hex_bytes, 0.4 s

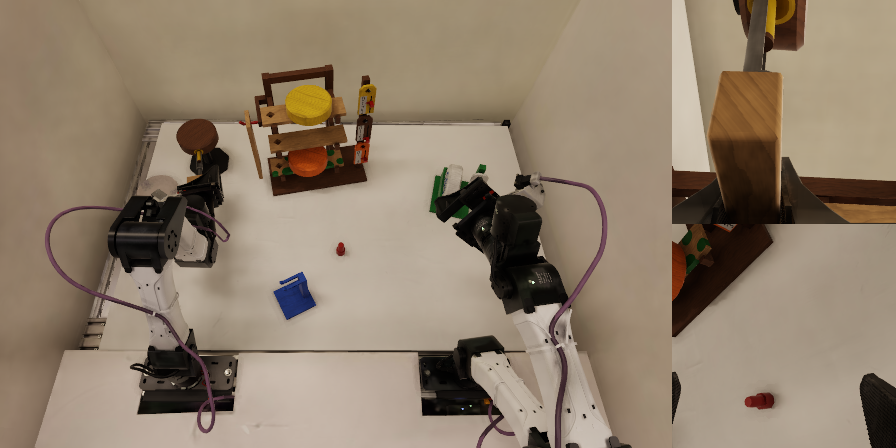R 248 685 431, -6 43 90, 77 59 -23, 82. L -312 847 652, -23 5 97, -1 -100 5, 15. Camera 964, 1 86 50, 100 -1 0

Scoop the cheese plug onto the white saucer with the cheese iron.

80080080080080080000080B7DD77784A7DD800FFF
